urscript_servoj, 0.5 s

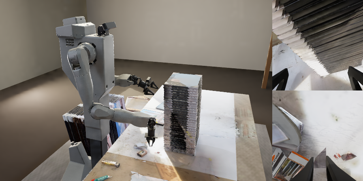R joints -16 -7 37 64 71 -16 74, 501 -27 56, -2 -1 -100, 97 26 -2, 19. L joints -30 16 -1 -133 -6 36 0, 443 258 419, 93 2 -38, -12 -93 -34, 89. Camera 984 -1643 1142, -33 88 -34, 94 35 0
servoj([-0.2737, -0.1166, 0.6397, 1.1140, 1.2404, -0.2708, 1.2869]) # right
rq_move(202) # right
servoj([-0.5227, 0.2876, -0.0088, -2.3181, -0.1073, 0.6199, 0.0000]) # left
rq_move(2) # left

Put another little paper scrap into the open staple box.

servoj([-0.2253, -0.2502, 0.6968, 1.2397, 1.2372, -0.0579, 1.2993]) # right
rq_move(216) # right
